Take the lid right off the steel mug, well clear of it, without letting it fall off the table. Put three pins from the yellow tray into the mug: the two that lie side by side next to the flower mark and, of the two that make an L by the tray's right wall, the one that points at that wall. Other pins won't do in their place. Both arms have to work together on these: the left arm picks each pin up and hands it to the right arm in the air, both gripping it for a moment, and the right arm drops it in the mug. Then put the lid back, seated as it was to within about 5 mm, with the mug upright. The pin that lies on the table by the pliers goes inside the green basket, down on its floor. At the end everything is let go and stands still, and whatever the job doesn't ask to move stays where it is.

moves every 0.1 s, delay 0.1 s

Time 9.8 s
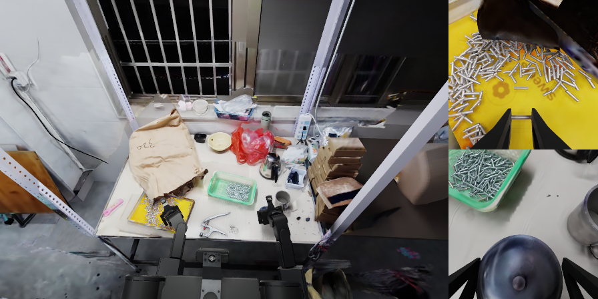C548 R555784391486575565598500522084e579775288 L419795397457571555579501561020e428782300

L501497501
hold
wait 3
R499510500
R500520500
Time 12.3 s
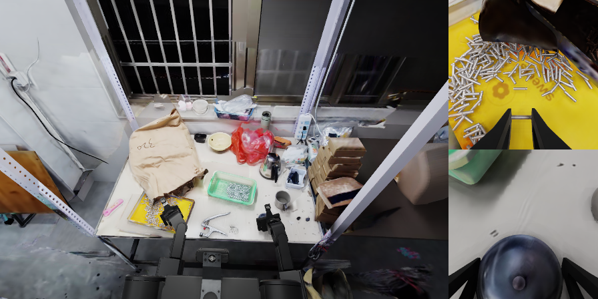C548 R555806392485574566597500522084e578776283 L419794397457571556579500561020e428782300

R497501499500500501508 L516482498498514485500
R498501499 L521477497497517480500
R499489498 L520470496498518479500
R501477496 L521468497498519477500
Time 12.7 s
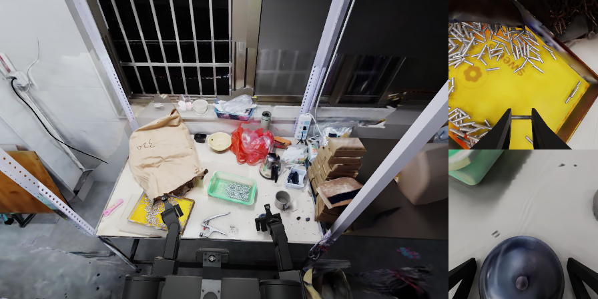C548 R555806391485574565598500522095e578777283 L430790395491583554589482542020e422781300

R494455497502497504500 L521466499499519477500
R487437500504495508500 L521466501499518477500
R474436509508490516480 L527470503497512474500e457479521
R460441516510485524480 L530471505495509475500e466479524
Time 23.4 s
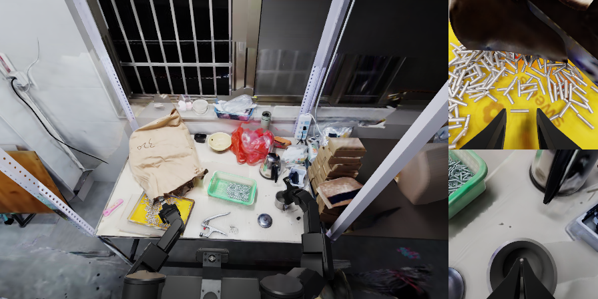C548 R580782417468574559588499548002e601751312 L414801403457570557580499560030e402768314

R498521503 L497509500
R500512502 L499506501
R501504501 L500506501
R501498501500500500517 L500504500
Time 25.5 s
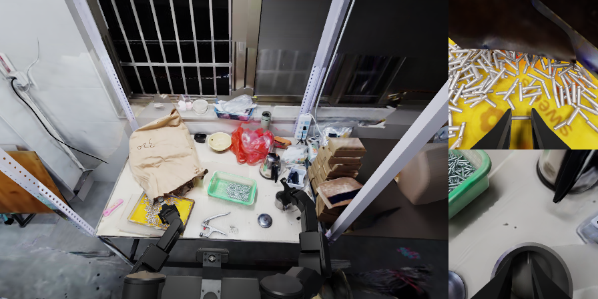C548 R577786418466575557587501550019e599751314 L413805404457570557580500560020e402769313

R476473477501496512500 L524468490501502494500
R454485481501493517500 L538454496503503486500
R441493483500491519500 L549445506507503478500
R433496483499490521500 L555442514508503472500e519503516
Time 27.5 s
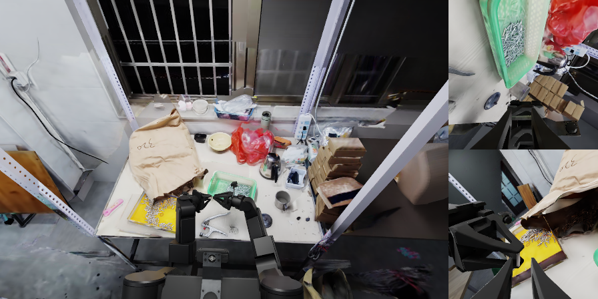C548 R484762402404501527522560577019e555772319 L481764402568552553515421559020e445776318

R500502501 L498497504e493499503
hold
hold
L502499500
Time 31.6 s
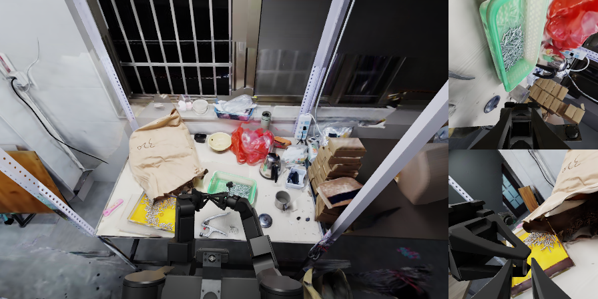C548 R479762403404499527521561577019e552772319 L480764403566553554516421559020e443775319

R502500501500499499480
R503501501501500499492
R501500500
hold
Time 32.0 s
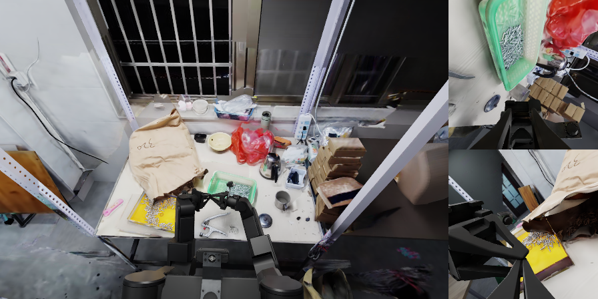C548 R479763403404499527521561576002e553772320 L480763403566553553516421559020e443775319

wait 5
L500501501500499500512
L500500501501499500512
R502500501 L501500500500500499508
R504499503
R504499503
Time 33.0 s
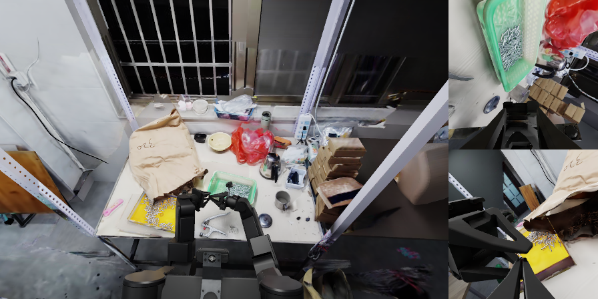C548 R479763402403499526520560577002e553772320 L480763404566552554516420558030e443775319

R503499503
R502500502
R502499501
R514499499 L492497493502502503500
R526499497500500499497 L484492487504505505500
R547502500500504493497 L477497489510511516500
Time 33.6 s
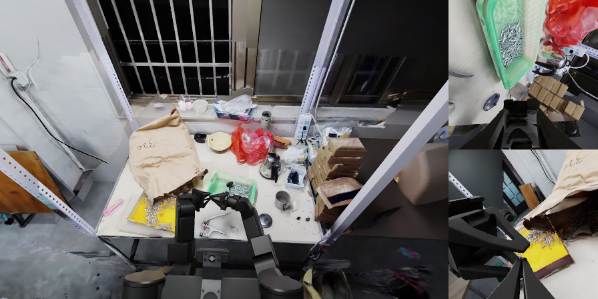C548 R481763402403500525521560577002e555772319 L480762402568552552517420557030e441775319

R559505502500507489497 L475505492515516523500
R567506504501508485497 L481512492516520526500
R567506507501509482497 L482514491516520526500e438488492
R566503509502509481497 L482514491516521526500e437483494
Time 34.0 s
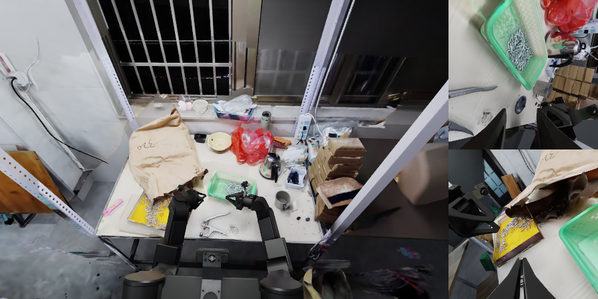C548 R504765403408519534538556574002e570770315 L473763400565558549550419530030e422774319

R565503508502509481497 L477513492517520529500
R566505509502509481497 L480513492516520527500
R566503510502509481497 L483513491516521527500
R566504511501510481497 L479514493516519527500
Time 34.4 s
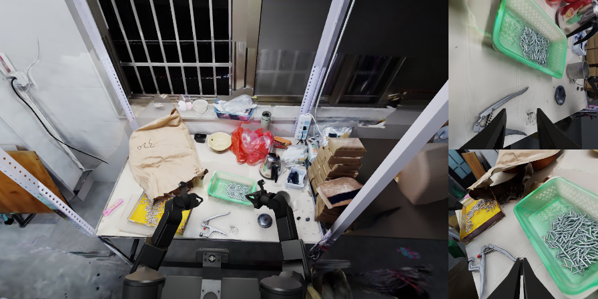C548 R531769406421543544561541568002e585764311 L467767398558566547578439490030e402767318

R566501512502509482497 L478514493515519527500
R566498514502509481497 L479515493515521525500
R567499515502509481497 L477515494516523524500
R566502514501509482497 L471516495515525519500
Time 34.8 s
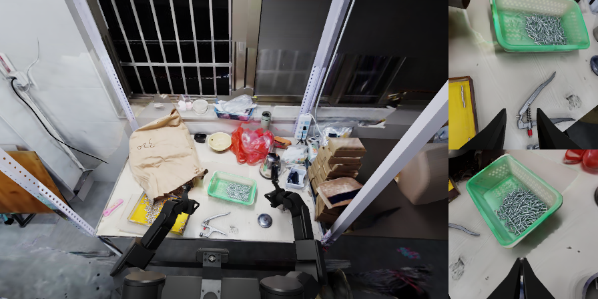C548 R554771408440561552576524560002e596758308 L463770395551571549584469456030e389759316

R566505513501510482497 L467519496512528515500
R546511516501508487497 L461523497507529508500
R526519518500505492497 L459524498504530503500
R504523517499502497497 L455526501501529501494
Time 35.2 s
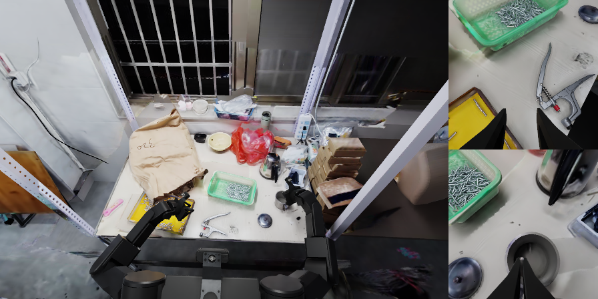C548 R581774413466573559587501549002e603750308 L455775391564567536552496415030e375745315

R492525514 L455527503500529499494
R486517509 L456525505500529498493
R485509505499498503497 L457526505498528498500
R489502502 L469524504498527495500
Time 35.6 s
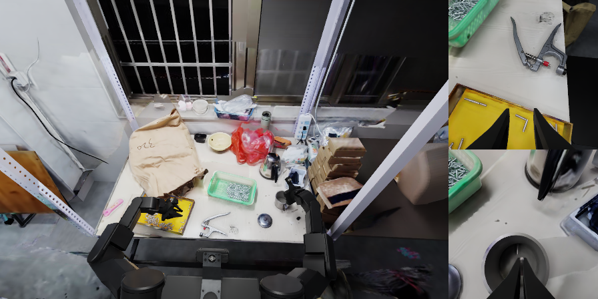C548 R583781417469575559588499547002e602750311 L440784388575566502502500400023e374736325

R490500503 L481516502498528489500
R491500503 L484529490500527499500e511444550
R490500503 L485540484498521502500e515470535
R491501502 L486543483496511506500e514493518
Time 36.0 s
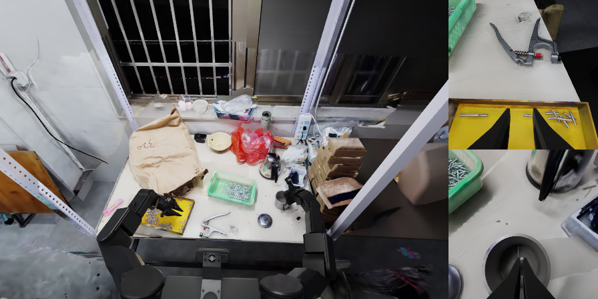C548 R582781417469575559588499548002e602750312 L440790390581556483476505403023e382729339

R493501501 L497536488496502505500
R497500500 L503513496
L499506498
L495505498
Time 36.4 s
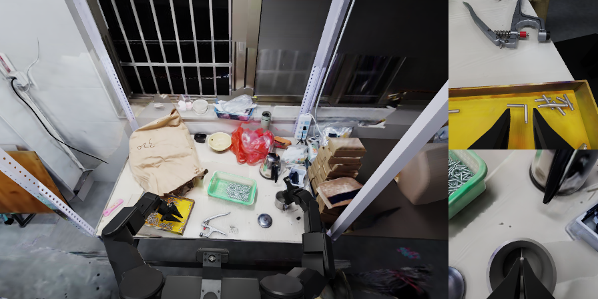C548 R580782417468574559588500548002e601750312 L439800387577559476469502405023e385728343

L495504498
L495504498
L495504498
L495504498
L496502499
L498501499
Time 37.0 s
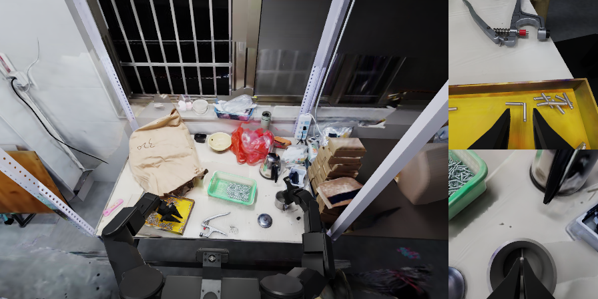C548 R580782417468574559588500548002e601750312 L439801387577559476470501405023e385728343

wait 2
R499508501 L500503498
R498516503 L502505497
R498523502 L503505496
R499524501 L504504498
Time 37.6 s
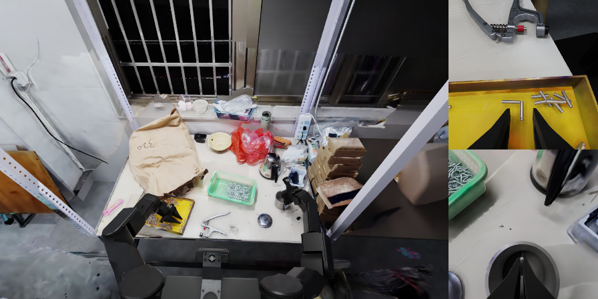C548 R579784418467573560587500549002e601750313 L438803386576560476470500405023e385729342

R501514501 L505502500
R502507500 L504501501
R502501500499500499517 L503502501
R502501500500500499517 L503503501
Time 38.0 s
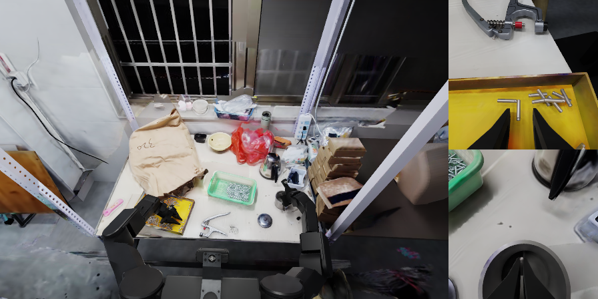C548 R579789419467574559588501548003e600751314 L438804385576560477470500405023e385729342

R502501500500500499514 L505502501
R502502499 L505501500
R502501499 L505501500
L505501500
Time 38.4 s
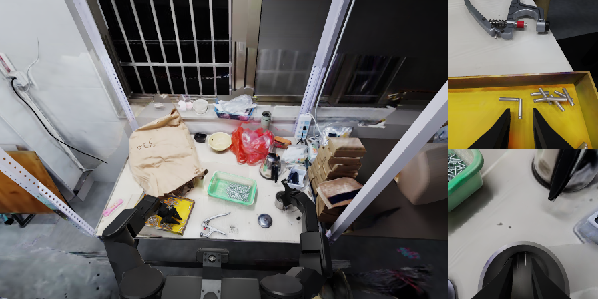C548 R579789419467574559587500549018e600751314 L438804386577560477471501404023e386730342

L505501500
L505501499
L505500499
L505500499
L505501499
L505501499
L503495500
L503489500
L499485502
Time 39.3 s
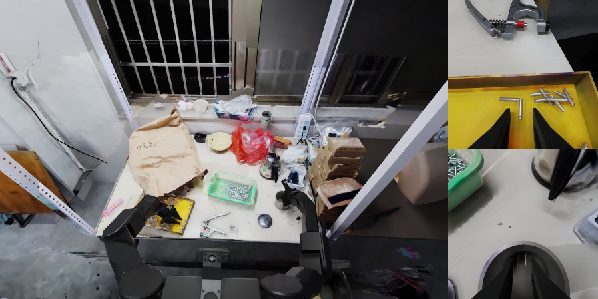C548 R579789419467574559587500549018e600751314 L438804386576560477471500404023e386729342

L496481503
L495485505
L494488505
L498495502
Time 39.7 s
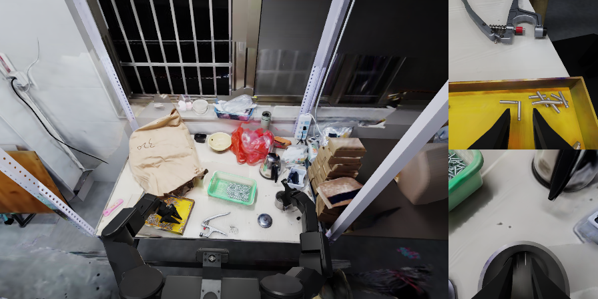C548 R579789419467574559587500549018e600751314 L438802386576560476470499405022e385728342

L499498502
L501500501
L501501501
hold
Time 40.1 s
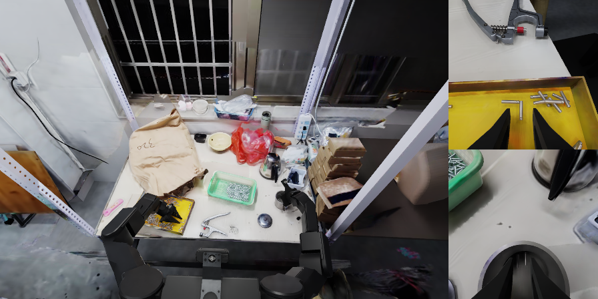C548 R579789419467574559587500549018e600751314 L438802386576560476470500405022e385728342

hold
L501498501
L501498501
L500498501
L501498501
hold
L500498501
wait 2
L502501501
L504503501
L505504500
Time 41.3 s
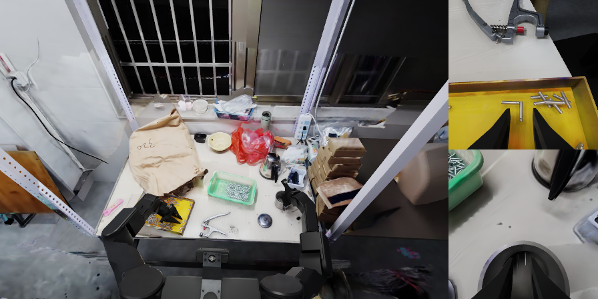C548 R579789419467574559587500549018e600751314 L439802386576560476470500405022e385729342

L505505499
L502507498
L500507499
L499507499
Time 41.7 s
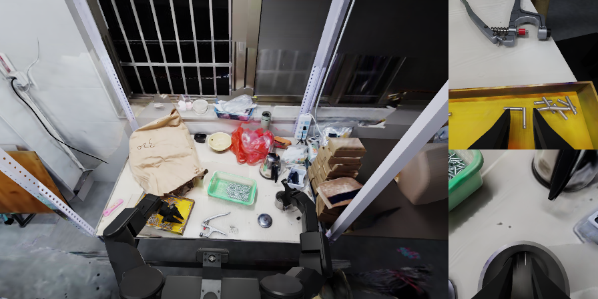C548 R579789419467574559587500549018e600751314 L440803386577560476470501405022e386729342

L499507498
L498507498
L498506497
L498505497
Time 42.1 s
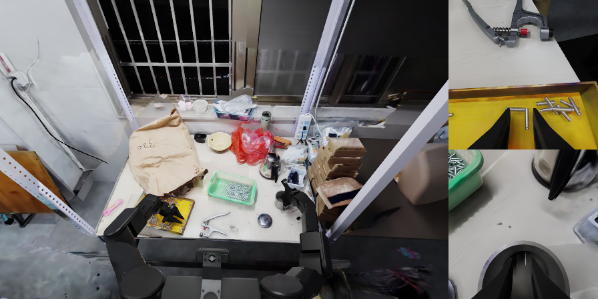C548 R579789419467574559587500549018e600751314 L441803387577559477470502405022e386730343

L499505497
L499505497
L499504498
L499503499
hold
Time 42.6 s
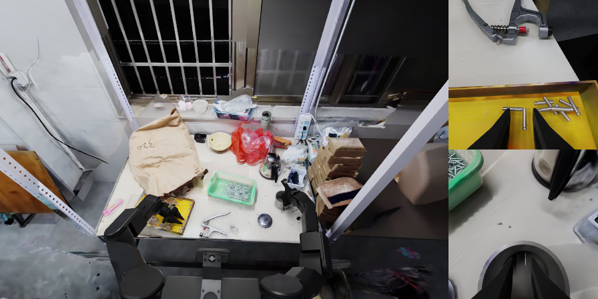C548 R579789419467574559587500549018e600751314 L441804386577559477470501405022e387730343

hold
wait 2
L499502500
L499502500
L499502500
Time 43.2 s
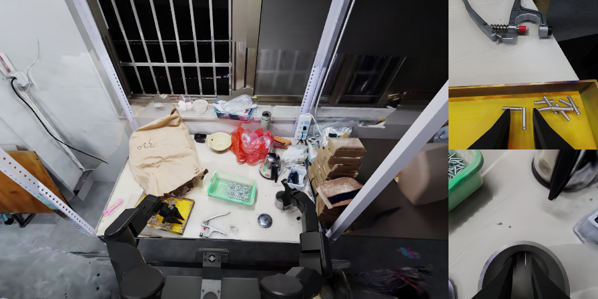C548 R579789419467574559587500549018e600751314 L441804386577559476470501405022e387730343

hold
L499502500
hold
L499502500
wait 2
L499502500500500501477
L499502500500500501477
L499499500501500501489
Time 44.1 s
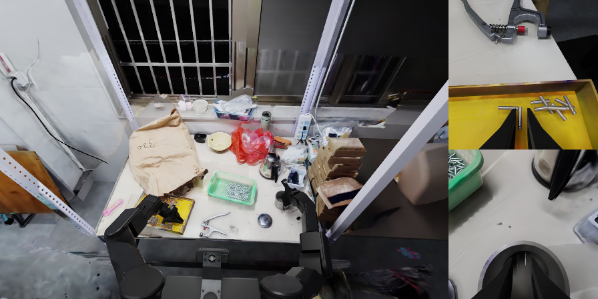C548 R579789419467574559587500549018e600751314 L440804386577559476470500404007e387730343

hold
hold
hold
R503489495
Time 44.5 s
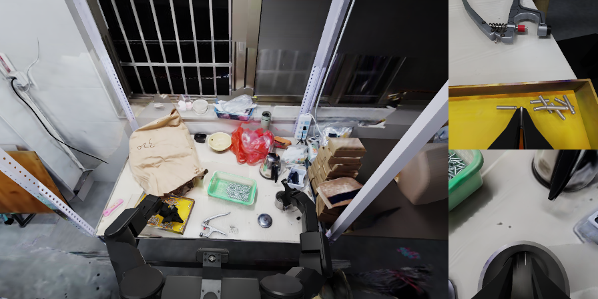C548 R579789419467574559587500549018e600751314 L440804386577560476470500405003e387730343

R506478490
R493463484505496504500 L498488500
R485458478508493507500 L496477501
R460472478511488511500 L497458507501500496498
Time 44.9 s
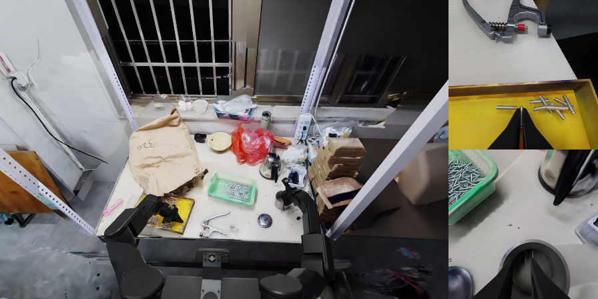C548 R576780415462572558585503552018e601752311 L440804385575561475470498405003e386729343

R441484482514485513500 L502441515502500492498
R433492483513484515500 L521437528503500486498
R425494483513482517500 L535443531502500482498
R427493484512482517500 L544455532500500481498e527484530
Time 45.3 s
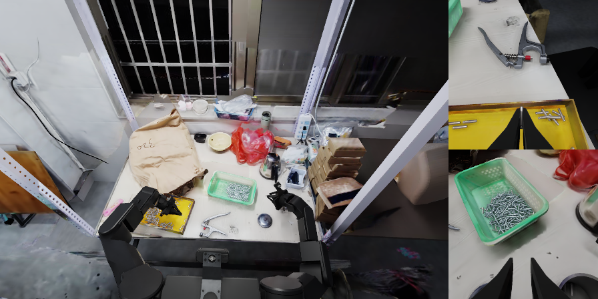C548 R555773409439552560572504569018e598757306 L443786390582551475471501404003e385723345

R431495484512483516500 L547459533499500480498e535484534
R429498483511483515500 L542465532499500484498
R428500482510483516500 L543467531499499484498
R429499483510483516500 L549478518499499488498
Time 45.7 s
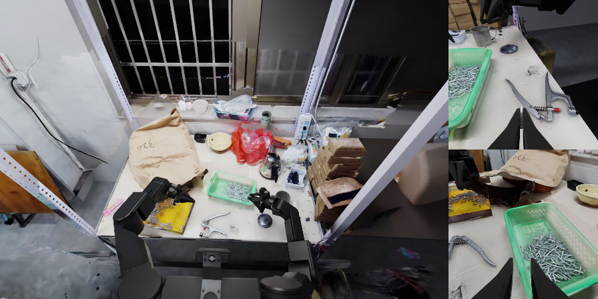C548 R528768405417524550552500585018e588763310 L462771401592527473470505405003e398719355

R430497485510483516500 L552487509500499492498
R437495490508486513500 L539490501500499493498
R444489497507489511500 L527498496499500496498
R456490502505494506500 L513498496500500497498e502502500
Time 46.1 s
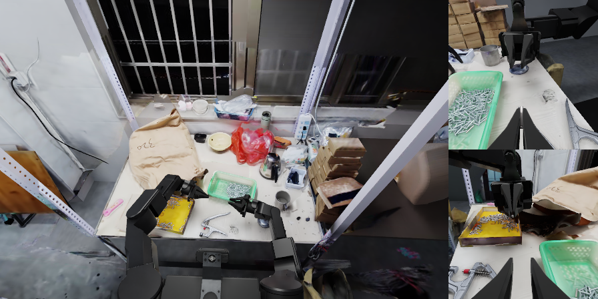C548 R503769399406502533533495594018e575768315 L479768403594520474472507404003e407722359

R463494504502497503500 L505493499500500497498
R470495505501498502500 L499497499
R472495506 L499492502
R482494506 L499492502
